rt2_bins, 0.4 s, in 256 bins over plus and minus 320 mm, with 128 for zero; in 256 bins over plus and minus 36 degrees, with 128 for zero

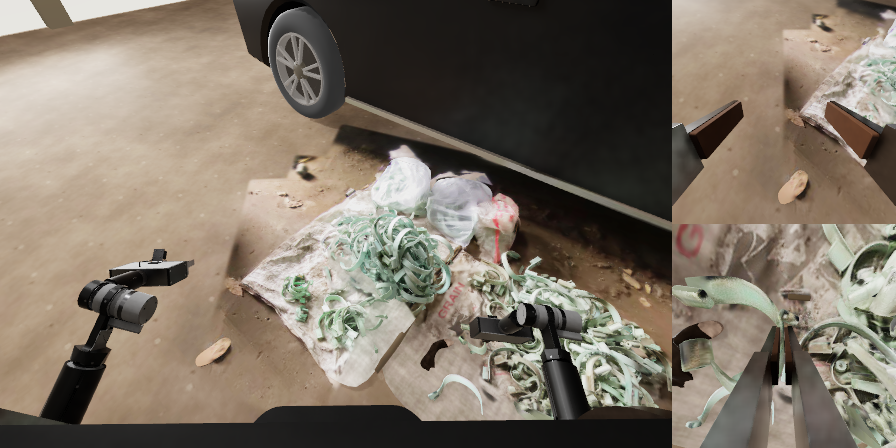R 484 -484 79, 16 -9 -98, -17 -98 7, 4. L 619 464 334, 72 0 -69, 1 -100 0, 74. Base. Camera 134 -1 1038, 67 0 -74, -1 -100 -1

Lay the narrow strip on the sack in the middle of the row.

0 127 129 122 128 127 134 255 128 128 128 128 128 128 0 128 128 128
